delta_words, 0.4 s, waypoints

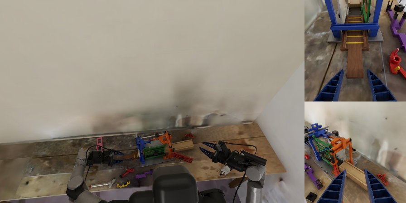R 286 933 420, -73 32 61, 64 0 77, 34. L -259 1163 444, 86 48 17, 19 -1 -98, 44. Camera 1203, -2 76 65, 100 3 0

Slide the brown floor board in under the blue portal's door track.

R right 0 tipaway 0 open 1 L right 30 down 15 away 7 tipleft 1
